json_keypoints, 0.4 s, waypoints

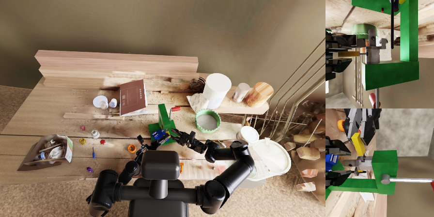R 436 -70 163, 48 88 -3, 88 -48 0, 33. L 390 -38 198, 71 -71 0, -1 0 100, 20. Camera -110 -7 1276, 56 0 -83, 4 -100 2
{"right": {"points": [378.5, -174.8, 166.6, 412.6, -56.8, 162.8, 459.3, -82.3, 162.8]}, "left": {"points": [305.1, 46.7, 197.3, 389.9, -38.1, 217.9, 390.2, -38.0, 177.6]}}

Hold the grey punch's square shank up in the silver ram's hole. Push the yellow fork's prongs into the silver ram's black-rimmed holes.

{"right": {"points": [376.1, -180.3, 163.4, 410.0, -62.2, 158.2, 457.3, -88.0, 158.0]}, "left": {"points": [289.1, 37.3, 197.0, 373.7, -47.7, 217.5, 374.0, -47.7, 177.4]}}
